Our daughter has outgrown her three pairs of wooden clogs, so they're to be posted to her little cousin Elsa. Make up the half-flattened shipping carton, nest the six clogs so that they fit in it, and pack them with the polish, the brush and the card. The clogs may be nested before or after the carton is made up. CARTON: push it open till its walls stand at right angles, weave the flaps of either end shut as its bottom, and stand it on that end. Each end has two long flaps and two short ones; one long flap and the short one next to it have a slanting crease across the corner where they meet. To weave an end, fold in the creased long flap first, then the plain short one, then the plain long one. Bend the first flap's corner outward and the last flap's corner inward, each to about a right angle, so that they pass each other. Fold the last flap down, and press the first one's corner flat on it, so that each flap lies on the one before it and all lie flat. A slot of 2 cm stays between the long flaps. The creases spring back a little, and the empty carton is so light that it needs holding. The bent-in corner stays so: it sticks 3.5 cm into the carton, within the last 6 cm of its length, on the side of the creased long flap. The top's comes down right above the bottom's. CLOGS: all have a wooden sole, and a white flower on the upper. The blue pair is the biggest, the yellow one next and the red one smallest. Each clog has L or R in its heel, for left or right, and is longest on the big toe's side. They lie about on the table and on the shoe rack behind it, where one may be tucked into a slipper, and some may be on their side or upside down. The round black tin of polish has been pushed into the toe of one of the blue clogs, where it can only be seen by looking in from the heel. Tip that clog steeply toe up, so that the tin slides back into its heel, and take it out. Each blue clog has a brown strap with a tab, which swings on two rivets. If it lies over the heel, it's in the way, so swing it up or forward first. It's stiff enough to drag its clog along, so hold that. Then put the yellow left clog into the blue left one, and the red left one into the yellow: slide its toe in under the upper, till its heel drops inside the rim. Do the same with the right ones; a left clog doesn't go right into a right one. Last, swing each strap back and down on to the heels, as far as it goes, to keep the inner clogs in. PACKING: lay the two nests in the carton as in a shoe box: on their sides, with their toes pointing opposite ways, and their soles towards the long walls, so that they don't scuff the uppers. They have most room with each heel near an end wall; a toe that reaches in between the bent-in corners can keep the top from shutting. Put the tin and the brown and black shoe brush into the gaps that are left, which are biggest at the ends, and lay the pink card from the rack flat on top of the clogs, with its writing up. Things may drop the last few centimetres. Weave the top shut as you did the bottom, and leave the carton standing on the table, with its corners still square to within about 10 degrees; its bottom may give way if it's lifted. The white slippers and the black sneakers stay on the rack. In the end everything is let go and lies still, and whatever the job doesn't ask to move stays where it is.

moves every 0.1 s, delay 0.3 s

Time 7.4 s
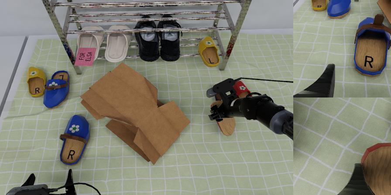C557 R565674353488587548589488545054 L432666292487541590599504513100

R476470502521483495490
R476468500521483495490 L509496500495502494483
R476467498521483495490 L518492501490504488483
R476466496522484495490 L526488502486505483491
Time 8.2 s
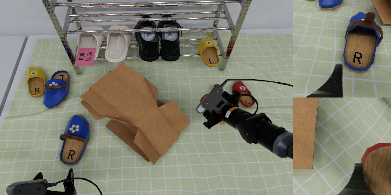C557 R553662352475564572565456562054 L437664292495551586599492510083

R472464484522484497490 L538485504484508482500
R472463482523484497490 L539484504484507481500
R472463481523484498490 L540483505484507481500
R471463477523483499490 L542481506484507481500
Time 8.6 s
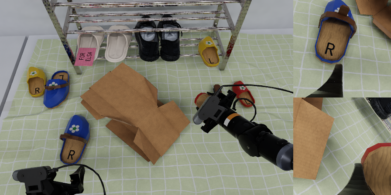C557 R546655349465549579553440561054 L447659294514564576596474505083

R471464473522483499490 L544480506484509481500
R471465469521483500490 L545479506484510482500
R472466467521483501490 L545478506485510482500
R480472475516487502490 L533484504489507487500
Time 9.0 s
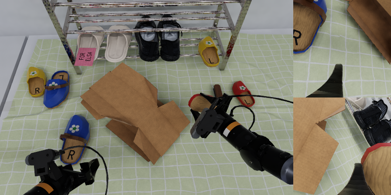C557 R539647342452533582541426554054 L460653296533571562589455504083

R480473474515487502490 L532484505490508487500
R479472471516486502490 L535483506489509486500
R481475475514488502490 L530485505491508489500
R482475471514487503490 L532482505491508488500
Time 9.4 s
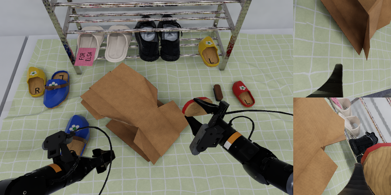C557 R532640333440518578533417545054 L471647299550572549580441505083

R483474465515486503490 L535481506490508487500
R486477468513488503490 L531483505491508488500
R485477464514487504490 L533482505491508487500
R485477461514486505490 L536480506490509486500
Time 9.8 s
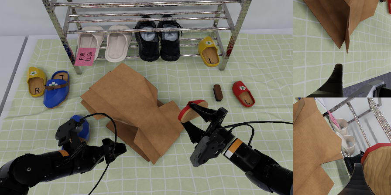C557 R528635325430507571530412538054 L481643301562569538572431506083

R488478465513487505490 L532482505491508487500
R487477463513486504490 L533480506491509486500
R486476460514486504490 L535479507491509485500
R488479464513487504490 L531481505492509487500
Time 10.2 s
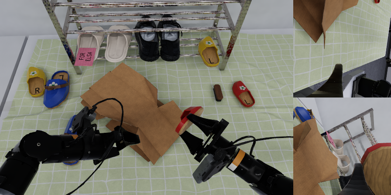C557 R524630315421496562528409530054 L490638304574563526563423509083

R492484476509492503490 L531480506492509486500
R495489487505495502490 L530481506492509487500
R497491493503497502490 L530481506492508487500
R498492495502498502490 L521486502495506491500
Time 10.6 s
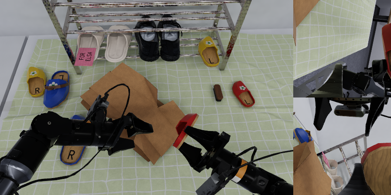C557 R521626304414487550528407522054 L500633308583553515552415513083

R498492496 L518487501496506492500
R497493496 L516488501496506492500
R498493497 L516489502496506492500
R498494498 L515490501497505493500
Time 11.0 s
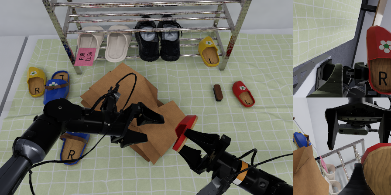C557 R521625303413485548528406521054 L507628311589544507543411516083

R499496500 L513490500498504494500
R499497501 L512491499498504494500
R499498501 L512491499498504494500
L512491499498505494500
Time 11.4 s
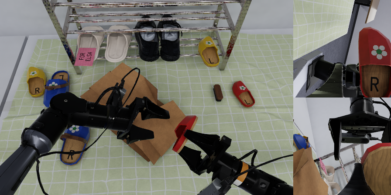C557 R521624302413484547528406520054 L511626313592539502538409519083

L510492499498504495500
L507493498499504496500
L505495497499503497500
L505496497500503498500
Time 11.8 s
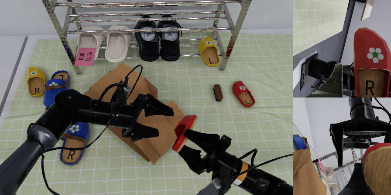C557 R520623302413483546529406520054 L513625314594535500534408520083

L504496497
L504496497
L503497497
L502498498
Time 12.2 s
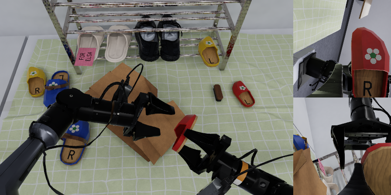C557 R520623302413483546529406520054 L514624314594534499533408520083

hold
hold
hold
hold
